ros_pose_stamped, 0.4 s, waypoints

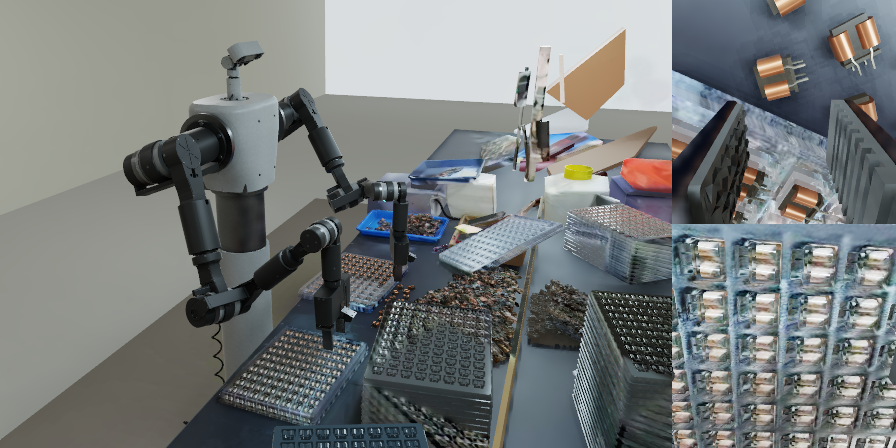R 490 -439 97, 4 -1 -100, 0 -100 1, 80. L 523 57 51, -1 -2 -100, 36 -93 1, 29. Camera 945 -1677 874, -32 88 -34, 94 34 0
right_pose: {position: {x: 0.4899, y: -0.4392, z: 0.0968}, orientation: {x: 1.000, y: -0.002, z: 0.019, w: 0.004}}
right_gripper: {position: 0.0800}
left_pose: {position: {x: 0.5233, y: 0.0572, z: 0.0513}, orientation: {x: 0.983, y: 0.182, z: -0.006, w: 0.007}}
left_gripper: {position: 0.0286}

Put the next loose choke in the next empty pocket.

left_pose: {position: {x: 0.5341, y: 0.0670, z: 0.0504}, orientation: {x: 0.969, y: 0.248, z: -0.001, w: 0.003}}
left_gripper: {position: 0.0269}
